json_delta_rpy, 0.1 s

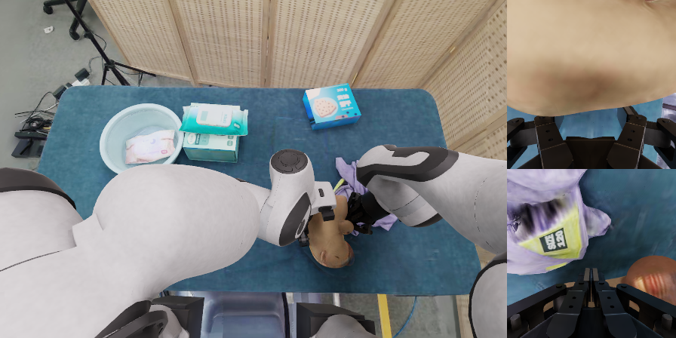R 314 -264 58, -24 41 -88, -97 -11 22, 1. L 285 -136 73, -23 -22 -95, -96 -13 26, 60. Camera 155 -3 853, 37 1 -93, 5 -100 0

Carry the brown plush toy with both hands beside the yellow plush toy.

{"right": {"position": {"x": 0.9, "y": 10.9, "z": 8.8}, "rotation": {"roll": 0.0, "pitch": 0.0, "yaw": -1.0}, "grip": 0.00}, "left": {"position": {"x": 1.7, "y": 11.5, "z": 8.6}, "rotation": {"roll": 0.0, "pitch": 0.1, "yaw": -0.6}}}
